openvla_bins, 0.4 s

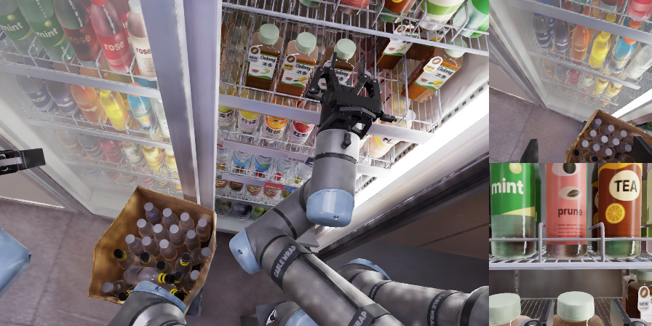R 203 -200 677, 20 -92 34, 98 22 1, 55. L -393 -3 571, -17 -9 98, 98 -16 15, 88. Camera 695, 9 -40 -91

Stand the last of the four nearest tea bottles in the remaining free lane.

147 132 129 126 129 133 160 128 128 128 128 128 128 255
